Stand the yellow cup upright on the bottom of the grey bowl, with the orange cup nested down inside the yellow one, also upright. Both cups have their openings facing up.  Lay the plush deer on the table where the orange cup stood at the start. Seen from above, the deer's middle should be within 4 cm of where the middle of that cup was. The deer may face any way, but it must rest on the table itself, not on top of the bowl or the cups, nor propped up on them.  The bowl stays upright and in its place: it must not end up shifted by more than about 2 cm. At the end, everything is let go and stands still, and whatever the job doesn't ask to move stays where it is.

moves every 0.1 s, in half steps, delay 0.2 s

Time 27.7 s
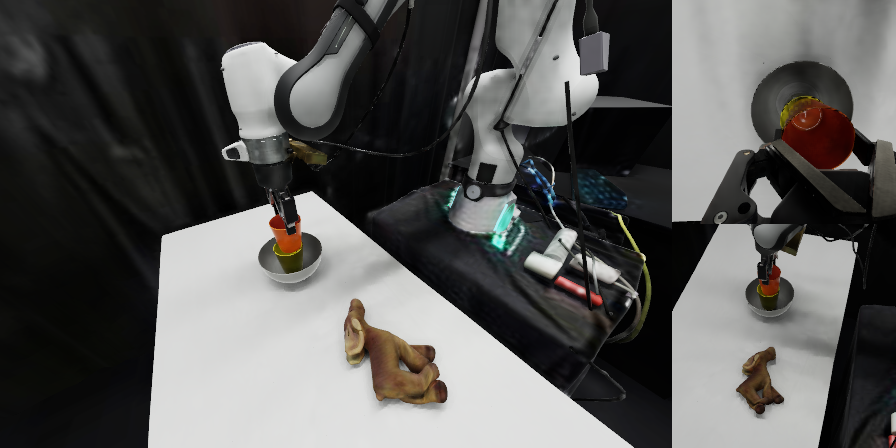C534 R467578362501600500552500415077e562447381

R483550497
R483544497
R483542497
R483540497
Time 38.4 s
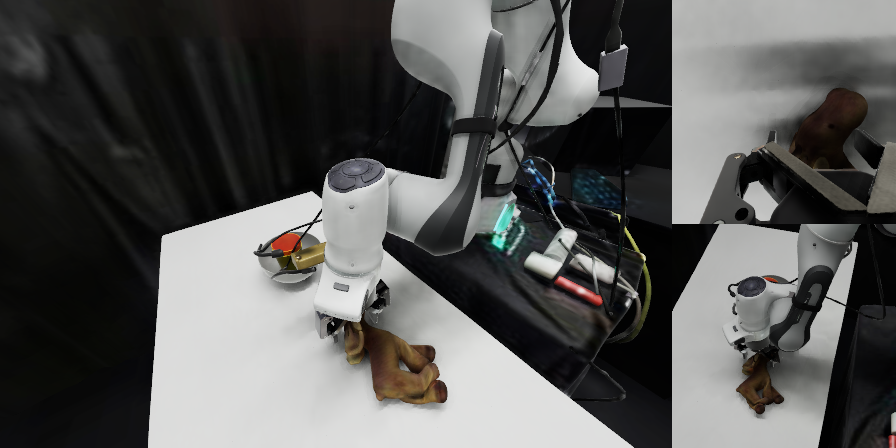C534 R504610313499600500589501545088e556458363

hold
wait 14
R500496500500500500460
R500496500500500500460
R500496500500500500460
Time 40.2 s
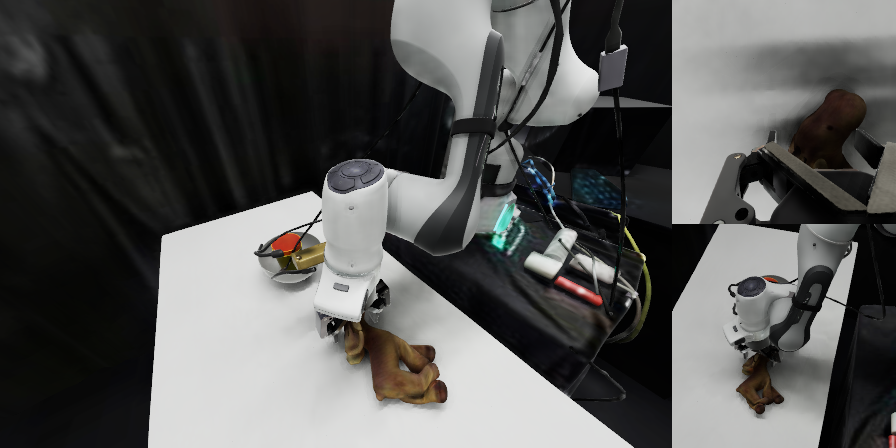C534 R504611314500600500589500545088e556458363

R501496501500500500460
R501496501500500500460
R503496500500500500460
R501474507500498500460
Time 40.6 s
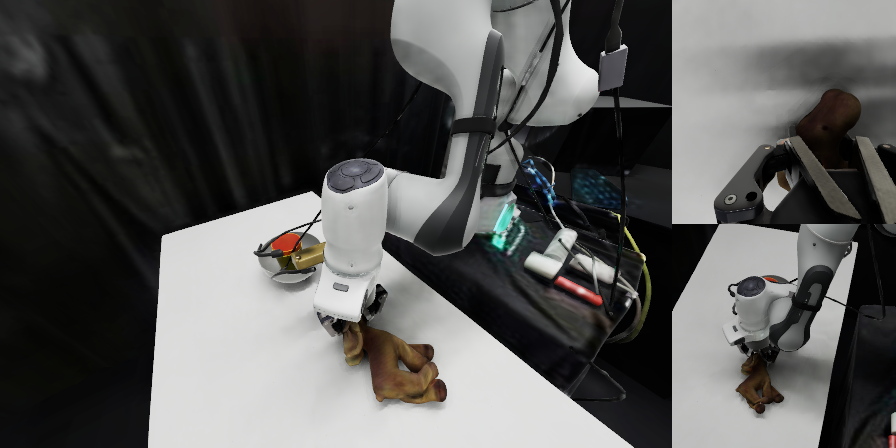C534 R504610314500600500589500545047e556458363

R500450514500498500460
R495426547500492500460
R492410581499486499490
R494428605499484499490
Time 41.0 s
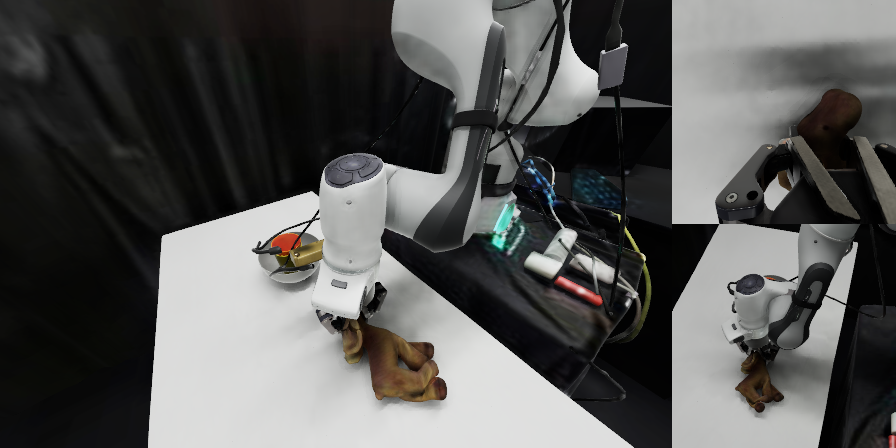C534 R504609314500600500589500545044e557457364

R496450613497484500490
R502474610497486500490
R509490572496488499490
R507508564496488499490
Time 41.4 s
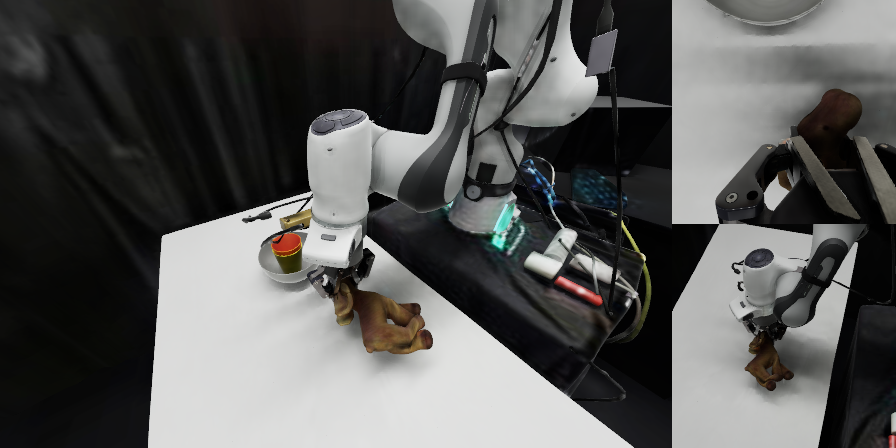C534 R500597328500600502586499551044e562449374

R501522561494488500490
R497530565494488500490
R495528555494490503490
R494536542494490503490
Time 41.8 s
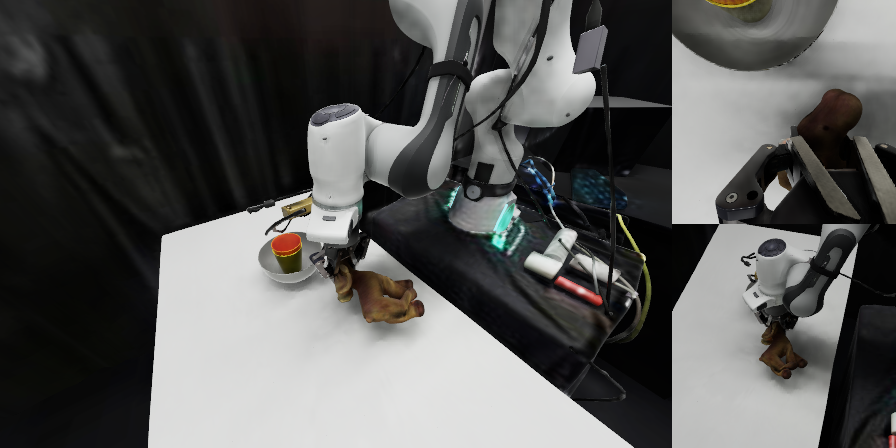C534 R500598340501600502584498555044e563447379

R494542528494492503490
R496548521496492501490
R493550518496492501490
R491548517497492503490
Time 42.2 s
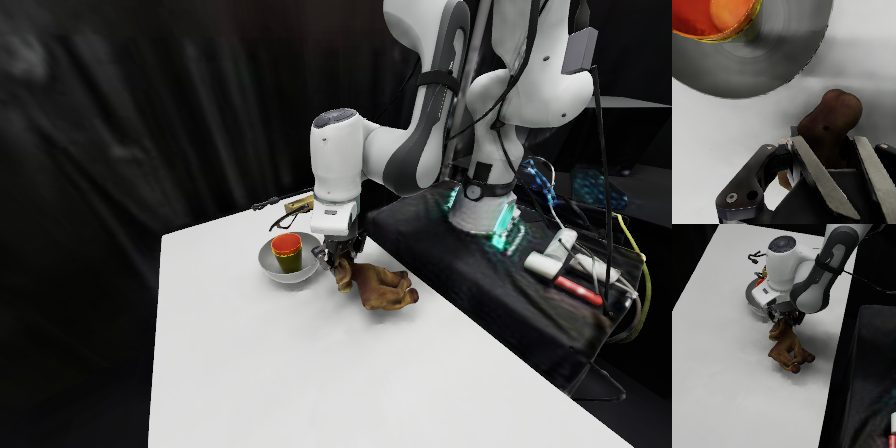C534 R499600347501600501582499557044e562447381

R490540513497494503490
R490538510497494503490
R490536507497494503490
R489538506497494503490
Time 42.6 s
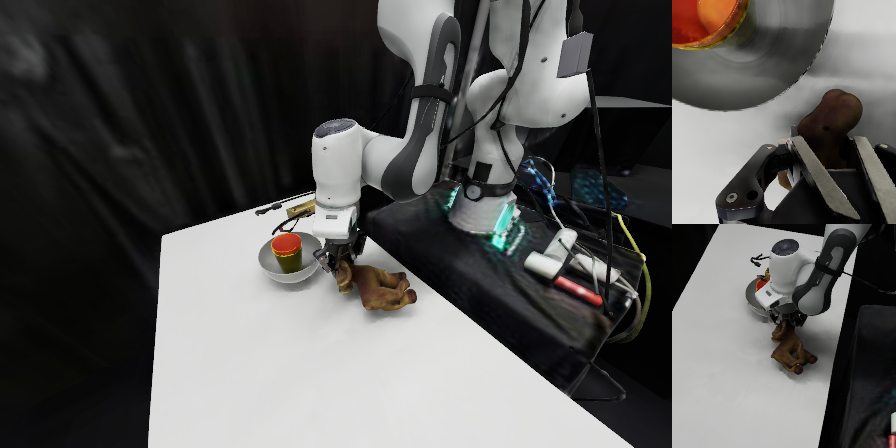C534 R500604349501600501582499558044e559449381

R489540506500494503490
R489538506500494503490
R489532503499494504490
R487526498
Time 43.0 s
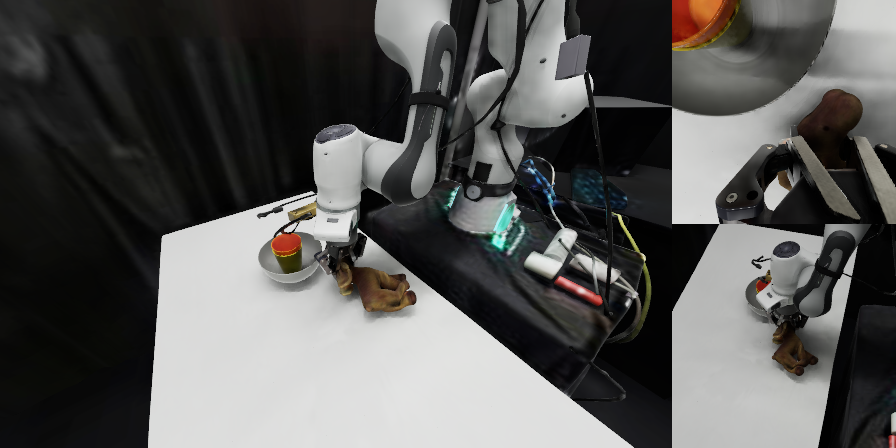C534 R500607350502600500581498558044e557450381

R486522497
R487520498
R487520498
R490520499
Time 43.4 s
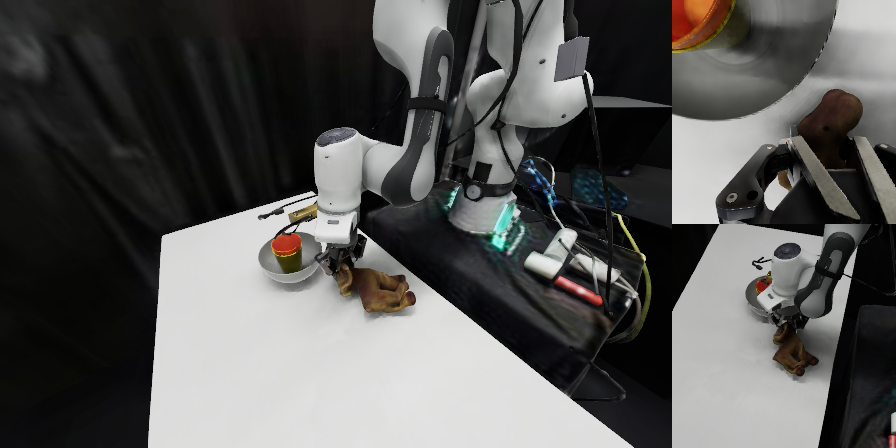C534 R500608350501600500581499558044e556451381

R492516497
R494510497
R494502497
hold
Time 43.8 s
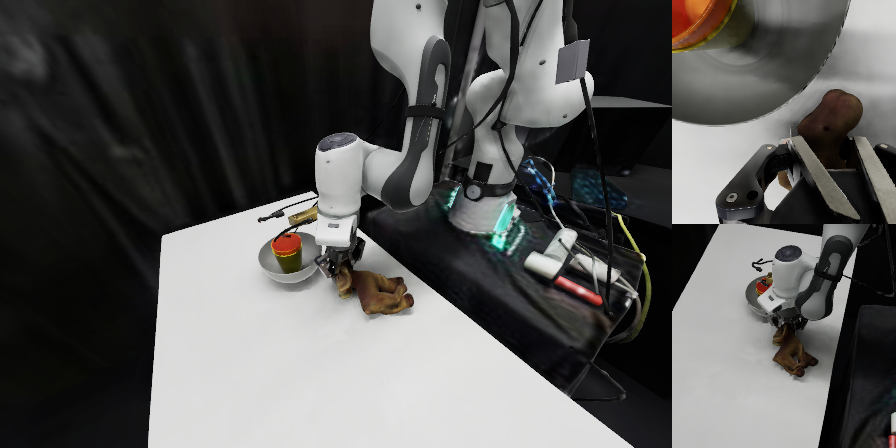C534 R499610350500600500580500560044e555452380

hold
hold
hold
hold
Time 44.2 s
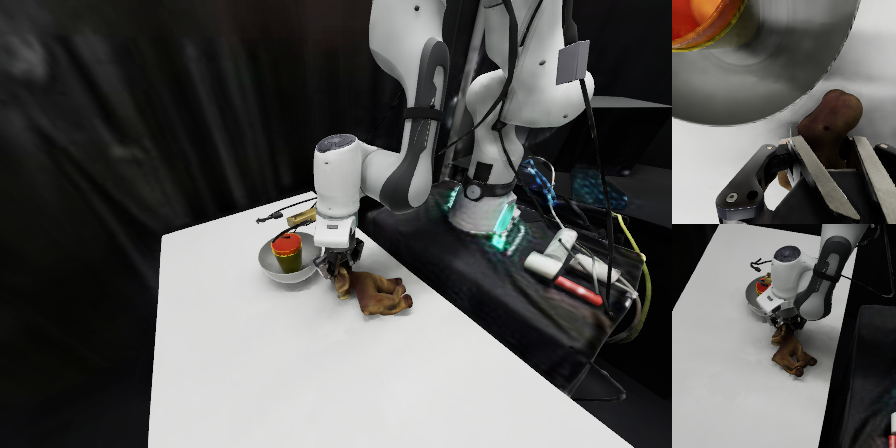C534 R498610350500600500580501560044e554453379

R501498501501502499540
R501498501501502499540
R501496501501502499540
R501496501501502499537
R503480500501502499525
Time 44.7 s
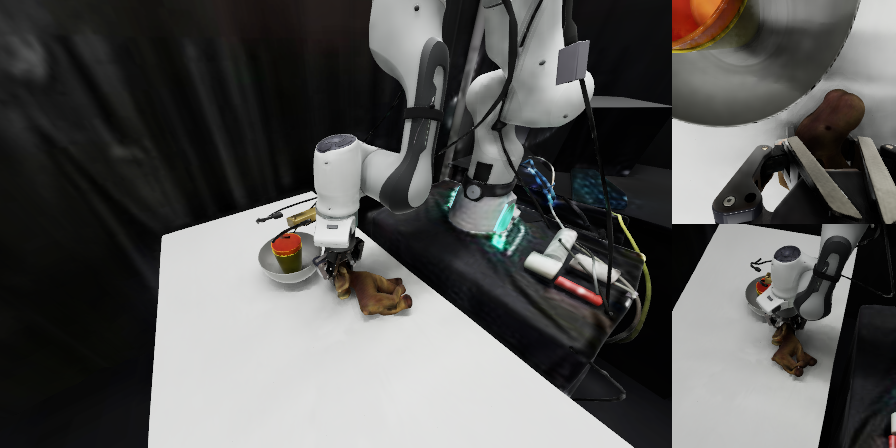C534 R498610350500600500580501560058e554453379

R503464500501502499512
R503432500
R506400500
R508360500
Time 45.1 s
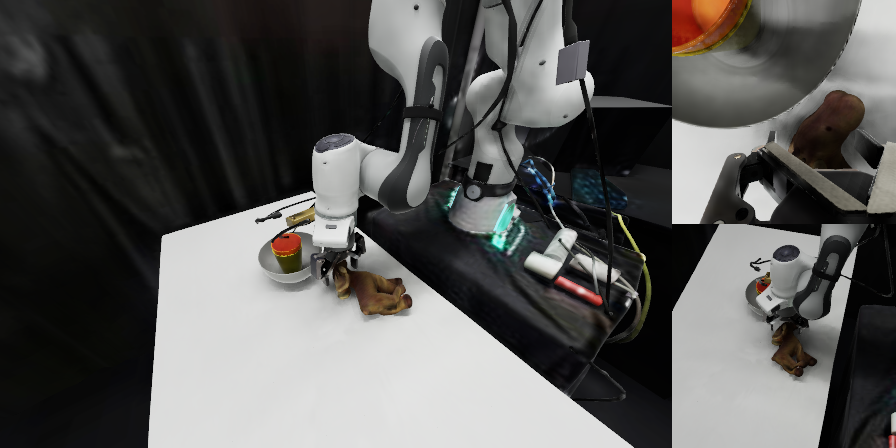C534 R497610350500600500580500560088e555452380

R513332502
R518334507
R524348510
R530400513
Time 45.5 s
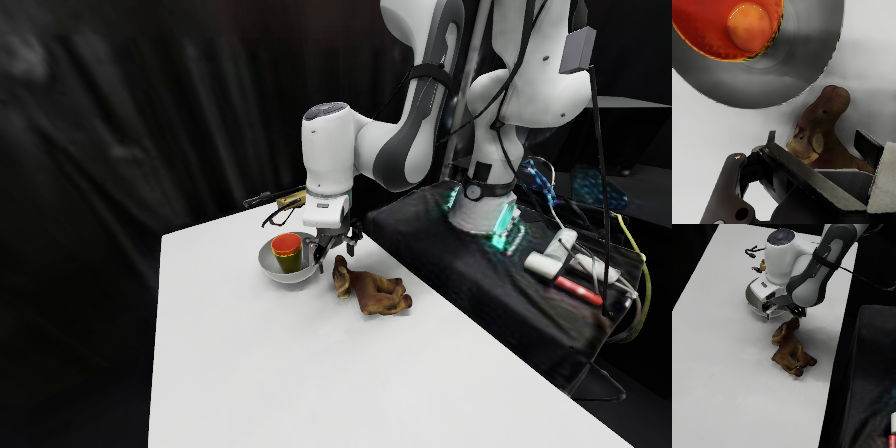C534 R495597348500600501580499559088e562447382

R531444512
R531478512
R527494510
R523494509
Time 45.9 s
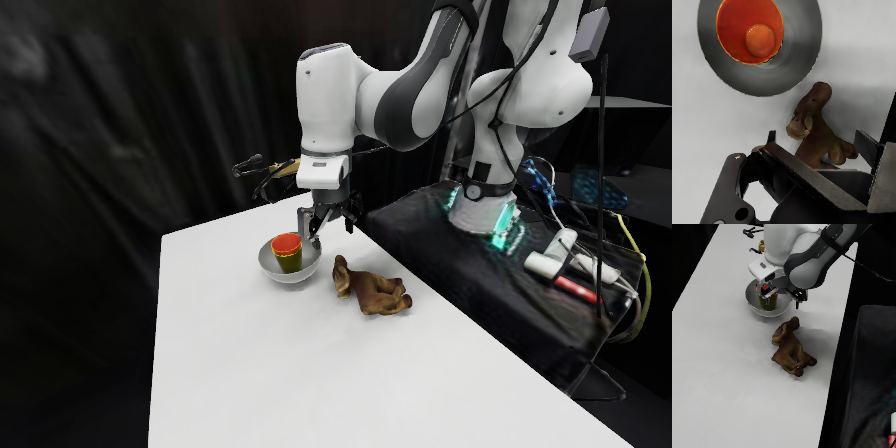C534 R495579349499600501580500559088e576439385

R520492506
R516490504
R511488503
R507488501
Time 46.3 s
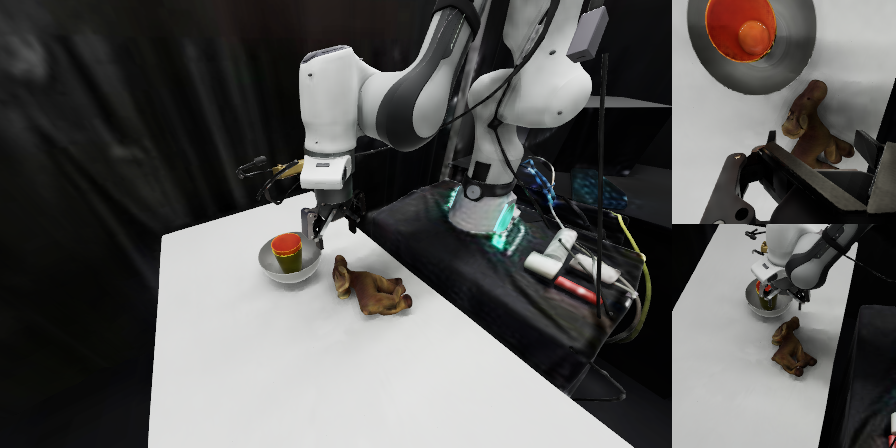C534 R497580349501600501580499559088e577439386

R504492501
hold
hold
R497504500
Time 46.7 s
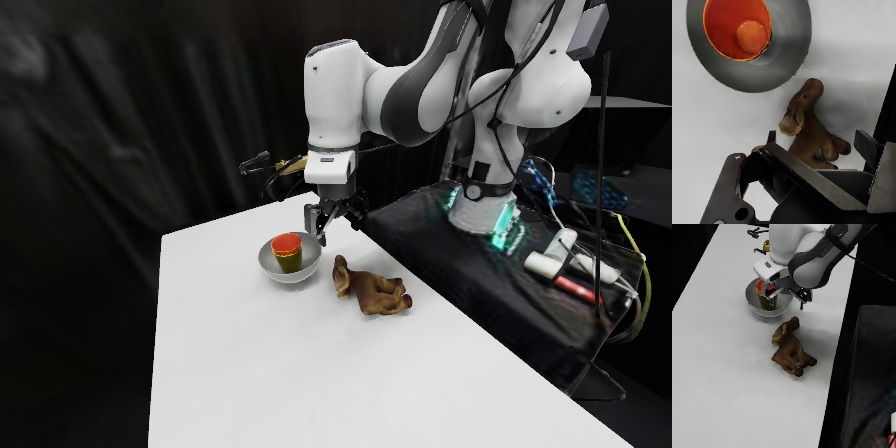C534 R498578350500600500580500559088e579438386

R496504499
R496504499
R496504499
R496504499
R496504499
R496504499
R496504499
R496504499
R496504499
R496504499
R496504499
R496504499
R496504499
R496502499
R496502499
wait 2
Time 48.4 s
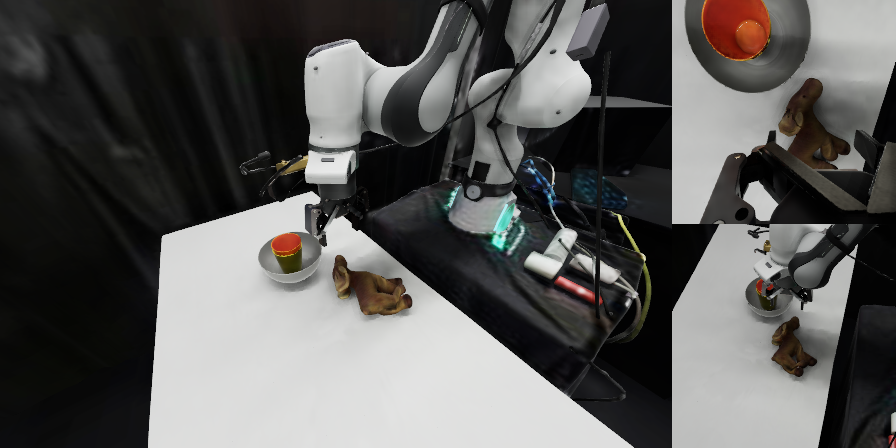C534 R499578350500600500580500559088e579438386

hold
hold
hold
hold
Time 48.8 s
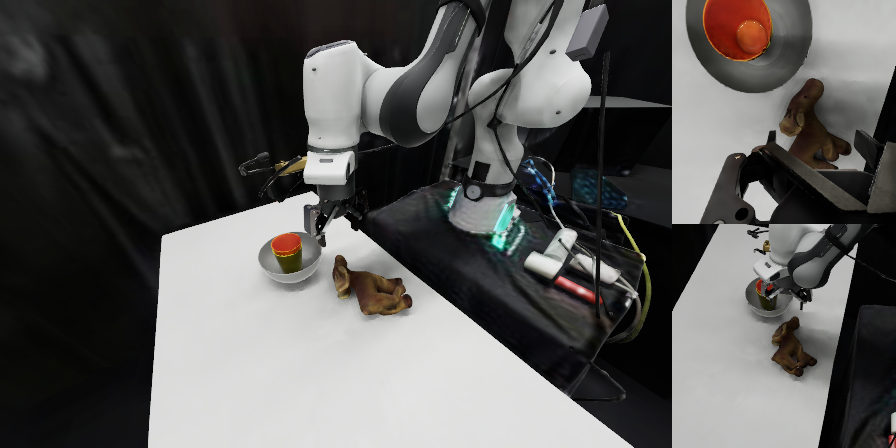C534 R498579350500600500580500559088e579438386

hold
hold
hold
hold
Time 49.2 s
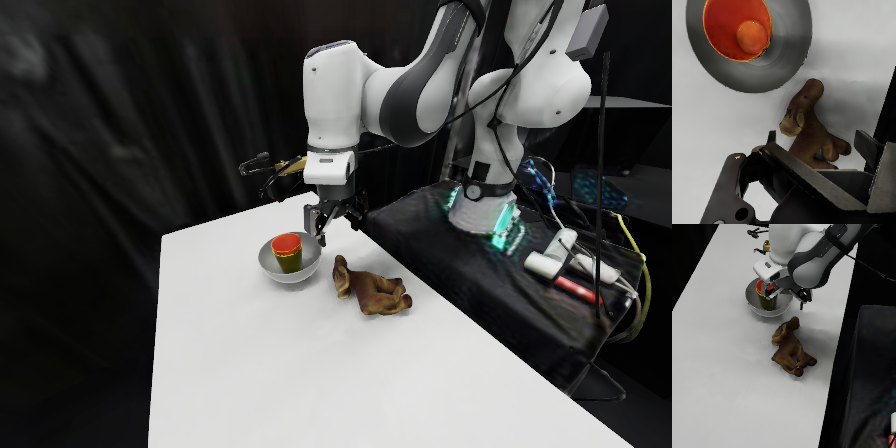C534 R498579350500600500580500559088e579438386

done
